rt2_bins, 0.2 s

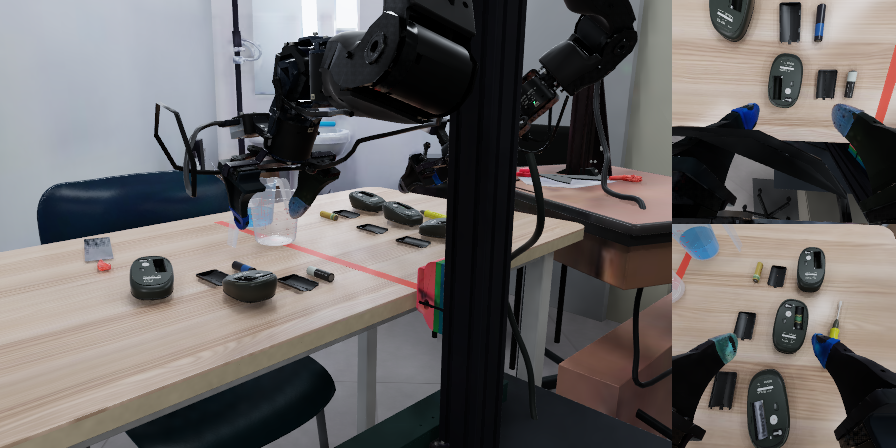R 308 -246 88, 80 6 -60, 8 -100 0, 80. L 189 188 113, 40 1 -92, 3 -100 0, 79. Camera -405 620 289, 71 -66 -24, -68 -73 0

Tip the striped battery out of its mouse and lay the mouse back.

0 129 125 123 128 130 120 30 128 128 128 128 128 128 32
